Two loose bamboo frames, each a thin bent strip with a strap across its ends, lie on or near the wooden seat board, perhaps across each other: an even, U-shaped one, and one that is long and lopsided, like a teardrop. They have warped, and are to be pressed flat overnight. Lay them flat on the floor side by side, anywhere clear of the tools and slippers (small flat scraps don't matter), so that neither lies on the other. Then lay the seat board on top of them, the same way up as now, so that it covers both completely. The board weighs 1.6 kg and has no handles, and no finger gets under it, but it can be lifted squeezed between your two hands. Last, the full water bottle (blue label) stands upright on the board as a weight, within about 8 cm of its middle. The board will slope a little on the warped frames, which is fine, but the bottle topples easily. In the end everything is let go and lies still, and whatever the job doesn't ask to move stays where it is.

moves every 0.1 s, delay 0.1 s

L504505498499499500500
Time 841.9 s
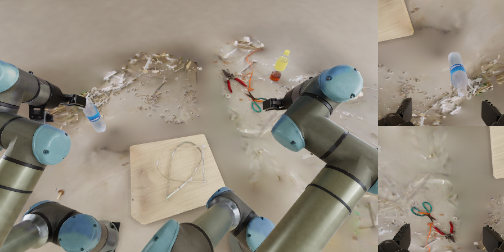C556 R581644366504587550400505500087 L399648370499587548400498502087

L509510497498499499500
L521525493496497498494
L529535490494495497494
L540547486492494497489
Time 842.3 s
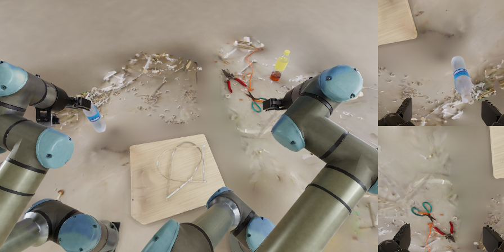C556 R581644366504587550400505500087 L405655369500589545400501498081

L543550485491493497495
L546553484491493496490
L545553484490492496495
L546553484490493496489
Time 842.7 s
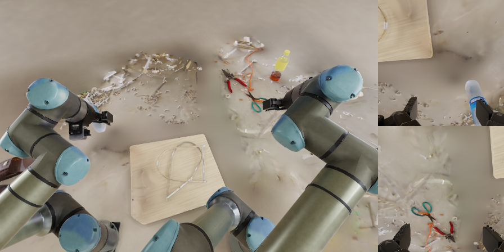C556 R581644366504587550400505500087 L423676363501595533401505488071

L546553484490493496494
L546553484491493496489
L546553484491493496495
L547553484491493496490
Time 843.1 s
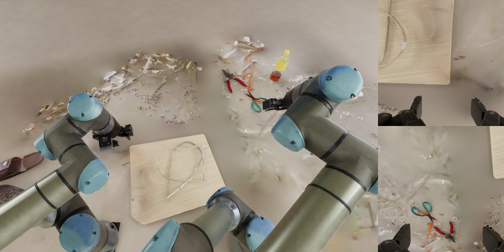C556 R581644366504587550400505500087 L440695357504598522403508478060

L547554484491493496494
L546554484490493496489
L545554484490493497494
L542549485491493497490
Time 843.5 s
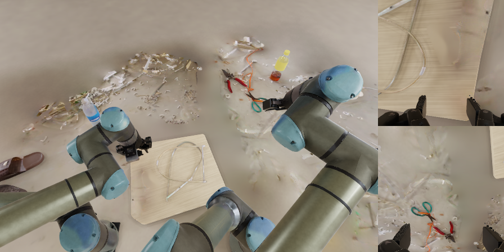C556 R581644366504587550400505500087 L457714352507599510406510469049

L539545486492494497500
L528532490494496497494
L519523493496497498500
L508509497
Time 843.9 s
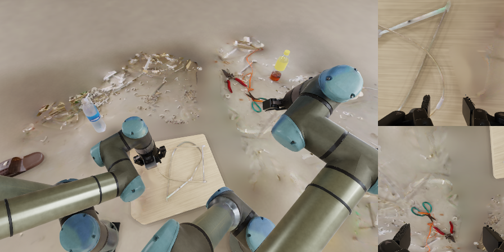C556 R581644366504587550400505500087 L466725349510599504408511463043

L503504499
hold
hold
L500503500501499504500
L501507499502498507500
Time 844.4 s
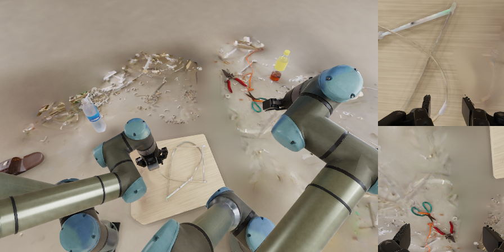C556 R581644366504587550400505500087 L467726349509599504408510462043

L502521499503497509491
L502534500503497508491
L500534500502498505483
L500525500501499503491
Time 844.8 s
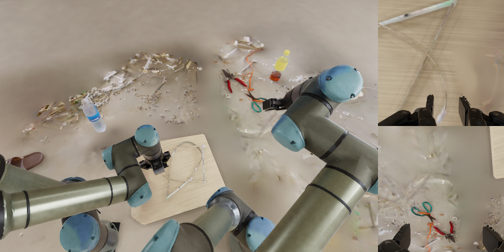C556 R581644366504587550400505500087 L467737348499600507409502459030

L500512500500500500492
L500508500
L500503500500500500474
L499502500500500500474
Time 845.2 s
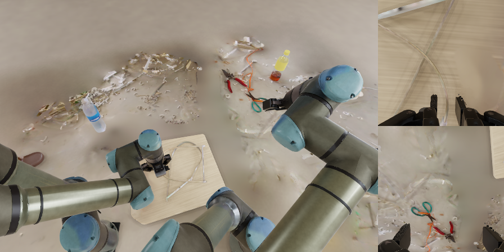C556 R581644366504587550400505500087 L467739348499600507409502459025

L500501500500500500475
L500500500500500500489
hold
hold
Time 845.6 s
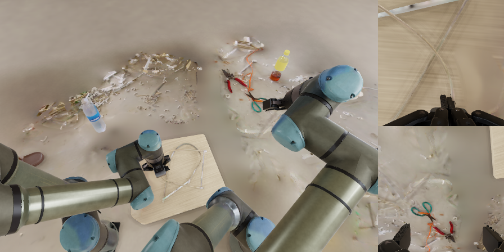C556 R581644366504587550400505500087 L467739348498600507409501459002

hold
hold
L500494500
L500489500
L500476500
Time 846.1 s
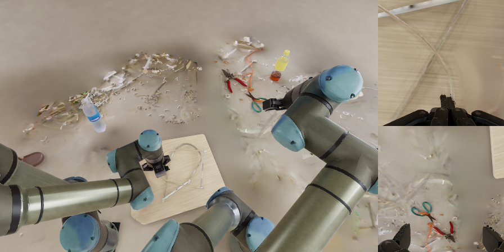C556 R581644366504587550400505500087 L467738348498600507409502459002

L500468500
L500469500
L500478500
L500491500
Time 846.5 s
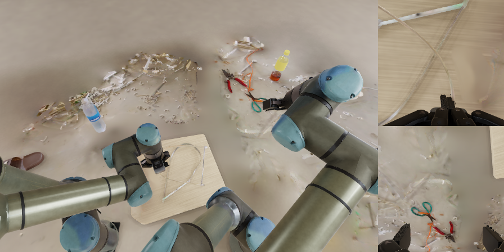C556 R581644366504587550400505500087 L467728348498600507409502459002

L500496500
hold
hold
R495506499499501500500 L498501508500502500497
R490511497498502500500 L497501515500504500497
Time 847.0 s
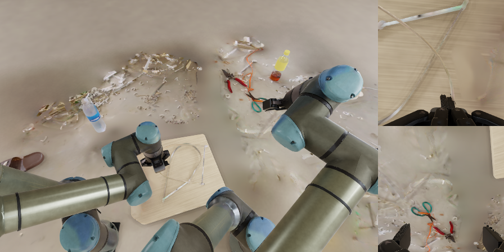C556 R581645366504587549400505501087 L467727349499600507408502460002

R476526493495505501495 L494501536499510500497
R467537490493507501495 L492501550498515500497
R456549487491509502489 L488502566498520501497
R453553486491510502494 L488502570498521501497
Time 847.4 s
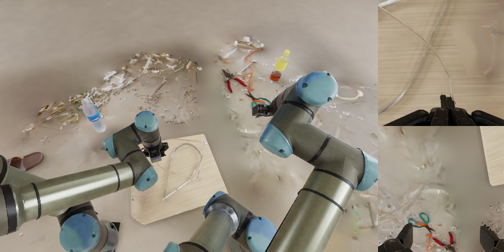C556 R570657363507590542400504508082 L464727365499600506403501475002

R451555485491510502489 L487502574498522500497
R451555485491510502495 L487503574497522500497
R451555485490510502490 L486503574497522500497
R451555485490510502495 L487503573497521501497
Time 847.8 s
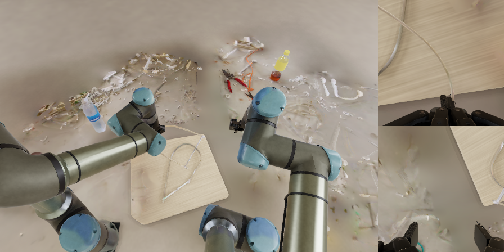C556 R553676357509595530402503521071 L459728391500600503400500503002

R451556485490510501489 L487503574497522500497
R451555485490510501494 L487504573497522501497
R450556485490510502489 L486504574497522500497
R451555485490510502495 L486503573497521501497
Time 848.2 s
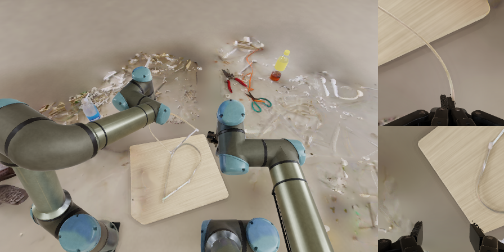C556 R533699351511598515406505534057 L453729422500600499406500533002

R451556485490510502490 L486504574497522500497
R451555485490511502495 L487503573497522501497
R454552486491510502490 L487515569498521500497
R457548487491509502500 L488527564498519500497
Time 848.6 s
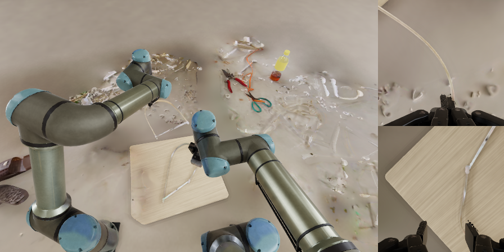C556 R516718345509600502411508545047 L448732448499600497418501557002

R469535491494506501494 L491545538499511500497
R479524493496504500500 L496552517499505500497
R491509497 L499543499
R496504498 L500529500
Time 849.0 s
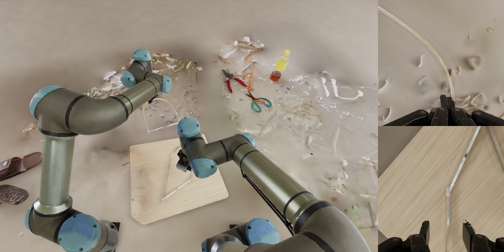C556 R509726343509600497413510549043 L447746455499600496423502563002

L500514499
L500509499
L499505499500500500532
L499504499500500500532
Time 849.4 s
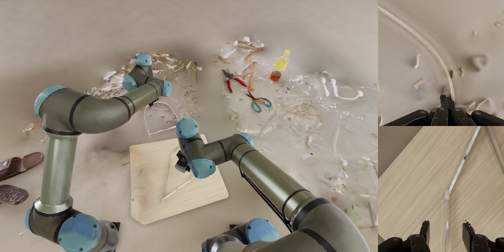C556 R509726343509600497413510549043 L447749455499600496423502563008

L499503499499500500532
L500502499499500500521
L500501499499500500509
hold
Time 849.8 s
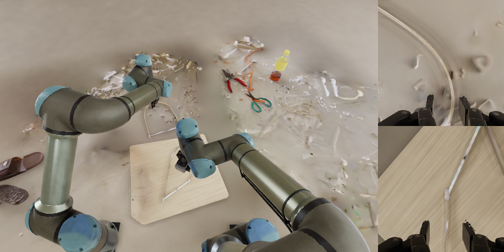C556 R509726343509600497413510549043 L447750454499600495423502563035

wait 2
R500508500 L500492500
R500515499 L500484500
R501533498501500499492 L499465488500497500500
R501543498502500499492 L498452476500495499500
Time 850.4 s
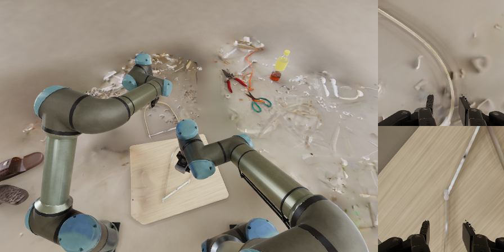C556 R509731343509600497413509549043 L446746454499600495422502563035

R501541498502500499483 L497459449500490497506
R501529499501500500490 L497476434499488495506
R500515499500500500491 L496488422499485494510
R501509499 L496488424499485494505
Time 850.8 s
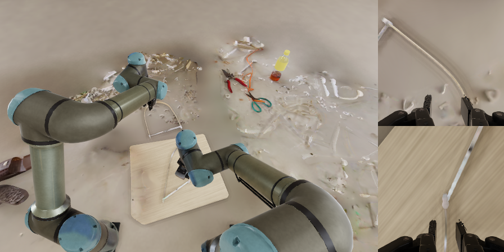C556 R509743343510599499413509549026 L445735432505600494414507551041

R500503499499500500474 L496490423500485495509
R501502499500500500474 L496491422500485495505
R500502500500500500475 L496490422500486495509
R500501501500500500491 L496491422499485495500
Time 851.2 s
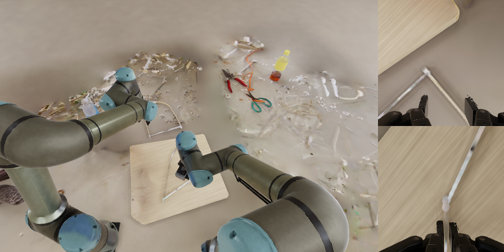C556 R509743343510599499413509549001 L444732404512599495407513534050

L496491423499485495508
L496491423499485494500
R501494500 L495490423499486494508
R501489500 L496490422499486494505
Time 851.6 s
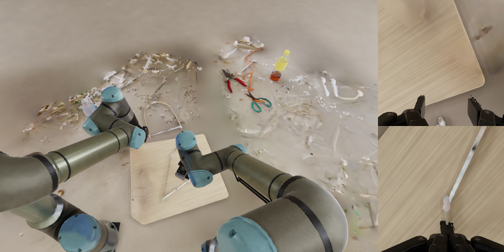C556 R509743342510599498413510549001 L443729375520598496403520516058

R500476500 L496491423499485495509
R500467500 L496491423499485495505
R500468501 L496492427499486495508
R500477500 L496492431499487495500
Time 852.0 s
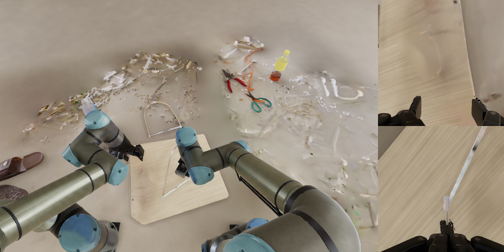C556 R509734342510599498413510549001 L442726347526597499403526498067

R500490501 L497495450499490497500
R500495501 L498496466500493498500
L499498486500497499500
L499499494
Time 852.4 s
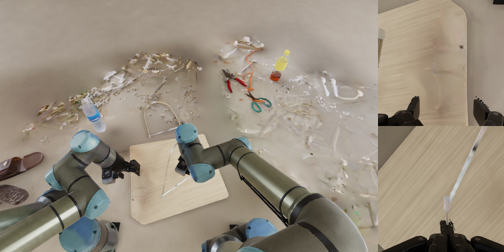C556 R509731342510599498413510549001 L441724333529596502405529488070

hold
hold
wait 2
R500500507500498500499
R501501514500496500499
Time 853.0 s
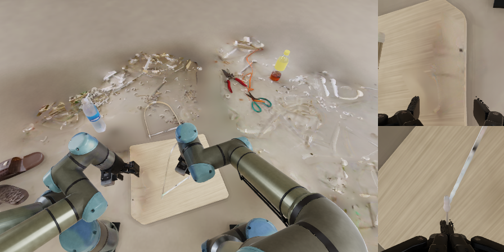C556 R509731344510599498413510547001 L441724333529596501405529488070

R503501535500490500499
R505501550500486500499
R506501567501482501499
R506501571501481501499
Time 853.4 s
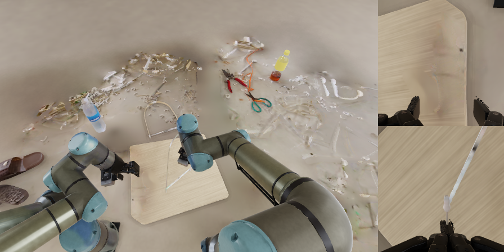C556 R510731362509600501405509531001 L441724333529596502405529488070

R506502575501481501499
R506502574500480500499
R506502574500480500499
R506501574500480500499
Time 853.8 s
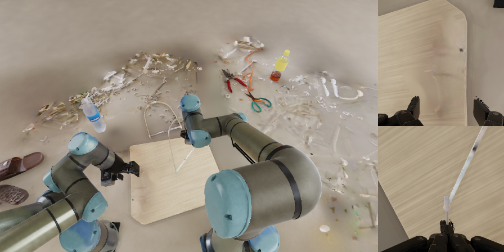C556 R512732386509600503401508510001 L441724333529596502405529488070

R506501574500481500499
R507502574500480500499
R507502574500480501499
R507503574500480501499
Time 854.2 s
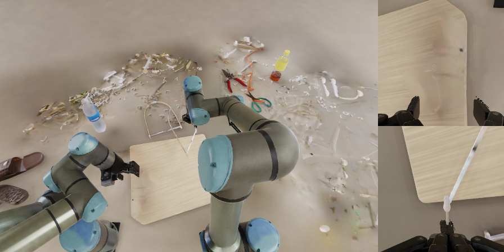C556 R513732413507600505401508485001 L441724333529596502405529488070

R506502574500480501499
R505502574500480500499
R506502574500480500499
R506503574500480500499
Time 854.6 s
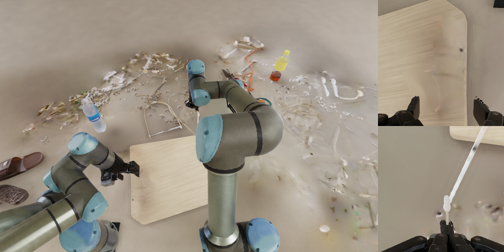C556 R515732440505600507408507461001 L441724333529596502405529488070

R506509572500481500499
R506515570500481500499
R504531547500488500499
R502544524500493500499
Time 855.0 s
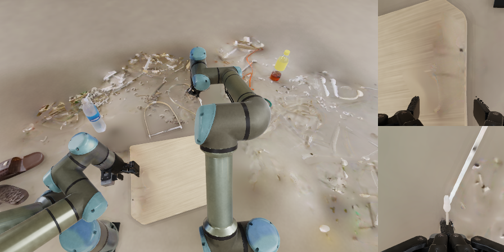C556 R517739466503600508420507441001 L441724333529596502405529488070

R500542503
R500529501
R500514499
R500509499
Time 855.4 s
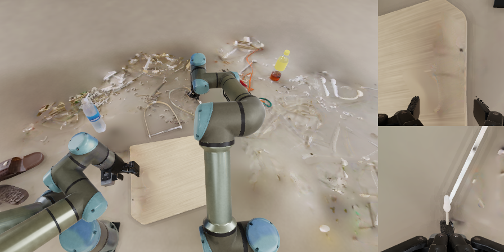C556 R516748466503600508420507440001 L441724333529596502405529488070

R500505499500500500526
R500504499500500500526
R500502499500500500525
R500502499499500500512
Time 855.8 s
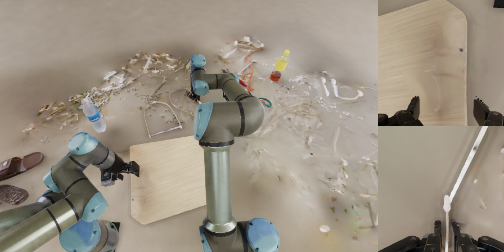C556 R516749466503600508420508440026 L441724333529596502405529488070

hold
hold
hold
hold
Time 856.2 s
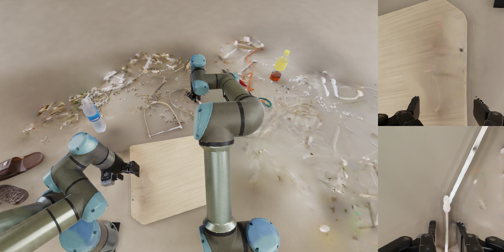C556 R516749466503600508420507440027 L441724333529596502405529488070

R500494499
R500486499
R501468490500501501500
R502452483500501502500
R506457458499503504507
R508472442497504505507
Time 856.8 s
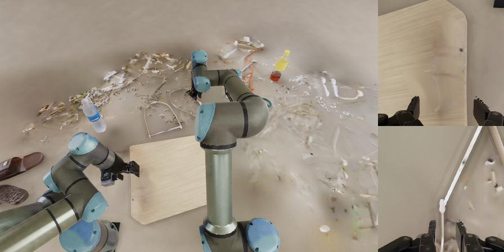C556 R517737460501600506419505441027 L441724333529596502405529488070

R510485428497506506512
R509486429497506506506
R510489428497506506510
R510489429497505506506
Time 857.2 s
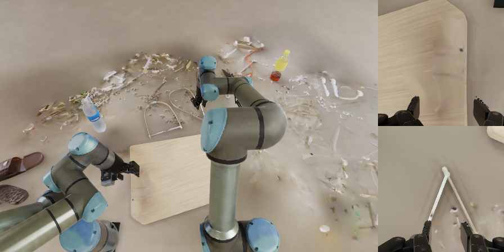C556 R521733433494600502415496447039 L441724333529596502405529488070

R510489428497505506510
R509489428497505505506
R509489428497505505511
R510490428497505506506
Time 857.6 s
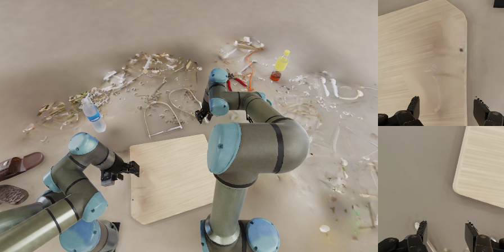C556 R526730404486599497412487454052 L441724333529596502405529488070

R510490428497506506511
R510491428496506506506
R509491428496505505511
R510490428496505506506
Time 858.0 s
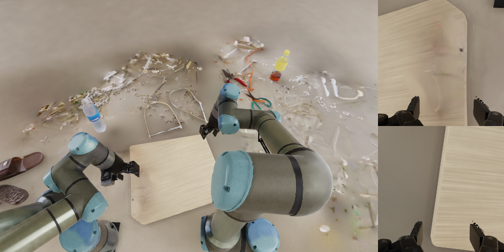C556 R530727377479597493411478461064 L441724333529596502405529488070

R509491433497505505510
R509492438497505505500
R506494456498503504505
R504495470499502503500
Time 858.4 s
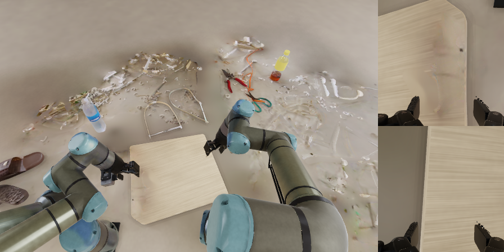C556 R533725358473596491410472466071 L441724333529596502405529488070

R501497488
R500499494
hold
hold
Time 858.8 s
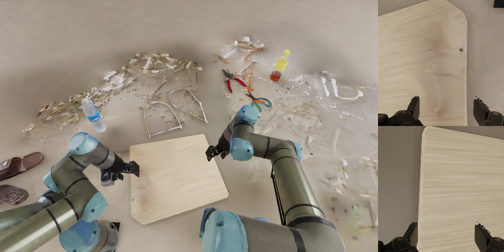C556 R533725355472596491410471467071 L441724333530596502405530488070

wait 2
R500506500 L501507500
R500513500 L501514500
R500532500 L501533500
R499545500 L500545500
R497547499 L502548500
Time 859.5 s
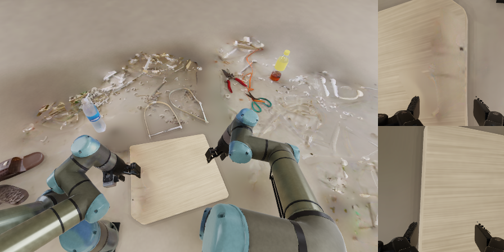C556 R533734355472596491410471467071 L441733333530595502405530488070

R495538499 L504539500
R494526498 L506528500
R495521498 L504522500
R494512498 L505512500
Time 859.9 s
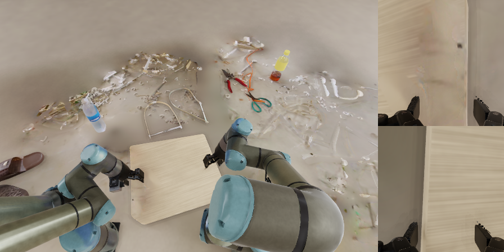C556 R532745355472596491410471467071 L443745333530595502405530488070

R493506498 L506506500
R495501498 L505501500
R498501499 L502501500
hold
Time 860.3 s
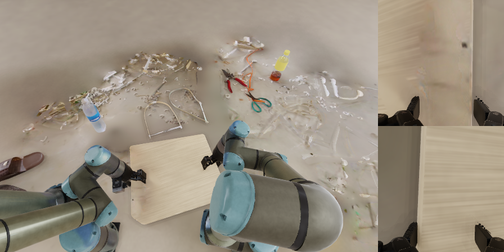C556 R530747354472596491410471467072 L444747333529596501405529488070

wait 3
R498499499 L502497501
R497498499 L504496502
R497496499 L505492502501500499500
R497494500500499501500 L507490503502501498500
R496487500 L506483502502501497500
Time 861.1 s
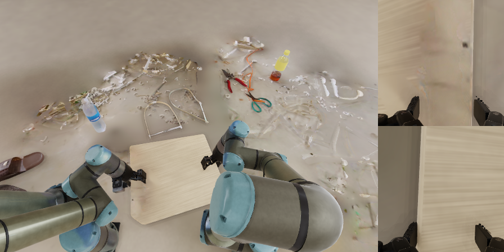C556 R530746354472596491410471467072 L444745333529596502405529488071

R496482500 L506479502
R496476500 L506472502
R496474500 L506471502
R496477500 L506473502
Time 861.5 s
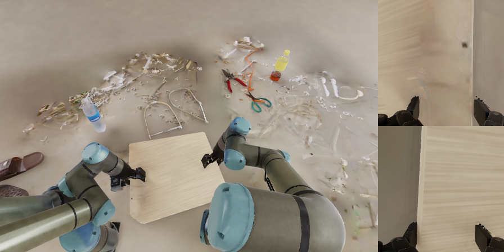C556 R530739354472596490411471466072 L444739333529596502405529488071

R496480501 L506477502
R496489500 L506486502
R496494500 L506491502
R496499499 L505496502
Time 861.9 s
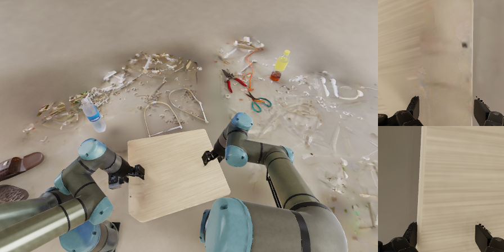C556 R530734354472596491410471466072 L444734334529596502405529488071

R496499499 L505495502
R496499499 L505495502
R496499499 L505495502
R496499499 L505495502
R496499499 L505495502
R496499499 L505496502
R496499499 L505496502
R496499499 L505496502
R496499499 L505495502
R496499499 L505495502
R496499503 L505495506
R496499507 L505496510
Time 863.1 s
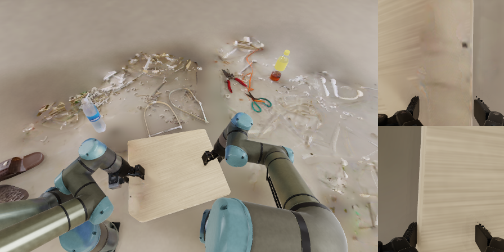C556 R530734354472596491410471466072 L444734334530596502405530488071

R496500520 L504497522
R495500528 L503498531
R494500541 L502498545
R493500547 L501499550
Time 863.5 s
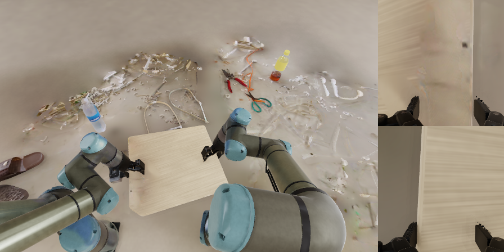C556 R530735363472596491410471466072 L444735343530596502405530488071

R493499552 L501498555
R494499552 L502497554
R494498553 L503496555
R494498553500500500500 L503496554
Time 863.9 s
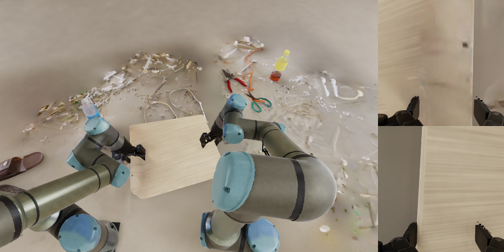C556 R528735382472596491410471466072 L442735362530595502405530488071

R493498553 L503497554
R493498552 L503497554500501498500
R494498552 L503496555
R493498552 L504497554
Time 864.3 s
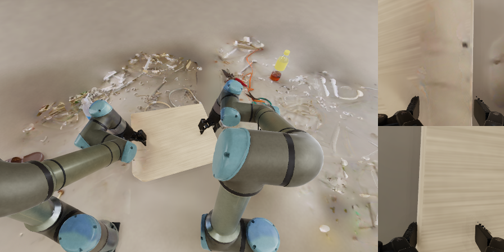C556 R527734402473596491410472467072 L441735382530595502405530488071

R493498552 L504497554
R492498553 L504497554501500498500
R492498552500500500500 L503496554
R492498552 L504497554
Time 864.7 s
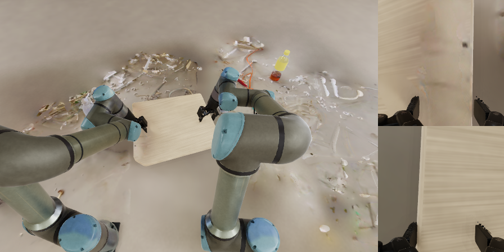C556 R526734423473596491410472467072 L440735403531595502406531488071

R492499552 L504497554
R492499552 L505497555
R491498552 L505497554
R491498551 L505497553501501498500
